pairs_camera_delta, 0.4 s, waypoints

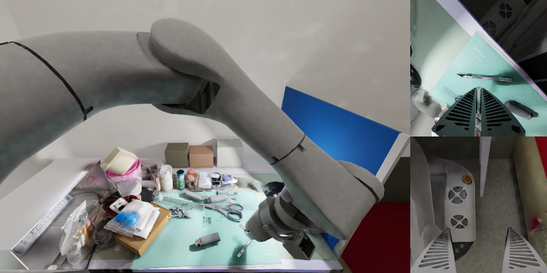R 338 612 462, 2 69 73, 100 -1 -1, 119. L 144 307 541, -12 60 79, -73 49 -48, 7. Base. Camera 574, -2 -89 -45

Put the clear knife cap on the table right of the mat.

R: position x=-1 y=+0 z=-1 rotation rx=+0.1 ry=-0.1 rz=+0.3 | L: position x=+110 y=+12 z=-17 rotation rx=-0.3 ry=+29.2 rz=+16.8 grip=-4 | base forward=+0 left=+0 turn_left=+0.0
